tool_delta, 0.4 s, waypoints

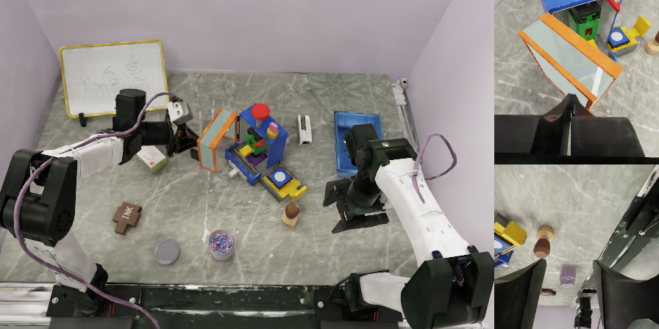R 233 791 343, 2 100 -2, 20 -2 -98, 63. L -94 801 552, 91 30 27, 29 0 -96, 0. Camera 938, 3 86 52, 100 -4 0

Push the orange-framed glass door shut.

R500500500500500500501 L509530519509499496500
